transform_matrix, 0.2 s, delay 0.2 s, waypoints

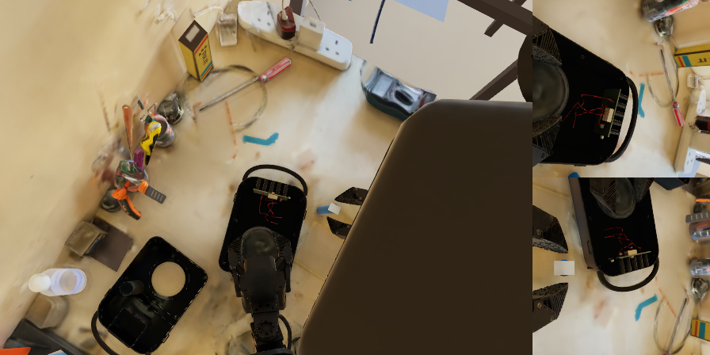R 105 -135 73, 64 7 -76, 8 -100 -2, 37. L 213 -18 47, 43 -61 -66, -82 -58 0, 59. Camera 167 32 995, 9 -17 -98, -87 -50 0
right matrix: 0.762 0.080 0.642 0.105 0.046 -0.996 0.070 -0.135 0.646 -0.024 -0.763 0.073; gripper: 0.037
left matrix: 0.381 -0.817 0.434 0.213 -0.545 -0.577 -0.609 -0.018 0.747 -0.005 -0.664 0.047; gripper: 0.059

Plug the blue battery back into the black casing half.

right matrix: 0.762 0.080 0.642 0.110 0.050 -0.997 0.065 -0.134 0.645 -0.017 -0.764 0.064; gripper: 0.023
left matrix: 0.384 -0.821 0.422 0.212 -0.549 -0.571 -0.611 -0.018 0.742 0.003 -0.670 0.047
